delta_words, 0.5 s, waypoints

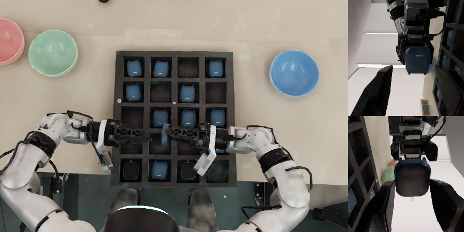R -7 857 153, -99 2 10, -2 -100 0, 37. L -63 849 144, 100 0 -9, 0 100 1, 48. Camera 987, 0 97 22, 100 0 0

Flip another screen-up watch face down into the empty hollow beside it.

R left 1 up 4 near 1 tipleft 1 close 13 L right 0 open 1
